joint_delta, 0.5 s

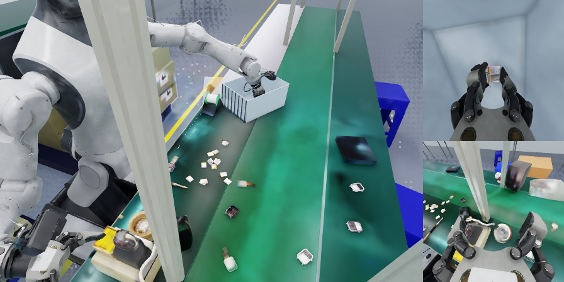R joints -95 -71 148 -119 -14 -47 73, 357 -440 290, 89 37 -27, 38 -92 -2, 121. L joints 21 -32 0 -38 -25 20 -33, 466 689 40, 31 33 -89, 74 -67 1, 25. Camera 639 -533 803, -27 69 -67, 93 37 0

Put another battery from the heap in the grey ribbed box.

L520493494502489505530512
